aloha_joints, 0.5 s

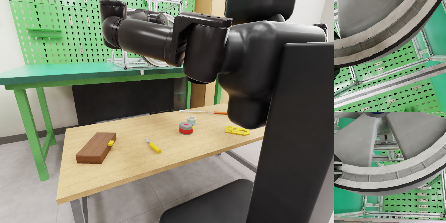R joints -75 -47 67 -100 -82 13 -33, 680 -123 125, 95 30 0, 30 -95 0, 5. L joints -105 38 -89 -90 -92 -26 -49, 706 140 225, 100 -1 1, 0 94 35, 32. Camera -348 493 120, 85 -42 -33, -44 -90 0
[-1.838, 0.660, -1.546, -1.569, -1.606, -0.445, -0.852, 0.29, -1.304, -0.825, 1.170, -1.753, -1.436, 0.224, -0.573, 0.04]

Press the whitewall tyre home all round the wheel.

[-1.838, 0.655, -1.546, -1.562, -1.611, -0.444, -0.849, 0.18, -1.306, -0.820, 1.171, -1.746, -1.435, 0.227, -0.567, 0.03]
